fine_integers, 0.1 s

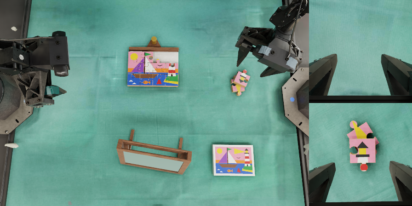R 80 -253 73, -37 17 -92, 45 89 -2, 64. L 31 247 113, 4 -29 -96, -99 -15 1, 51. Camera -133 8 664, 19 1 -98, 1 -100 0
8009,-25300,7320,-6355,-26568,-1087,6360,3081,24672,11294,22257,-19023,3258,5127

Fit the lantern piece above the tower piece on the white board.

7237,-24882,5839,-6307,-26433,-1032,6435,3087,24666,11317,22261,-19039,3251,5124
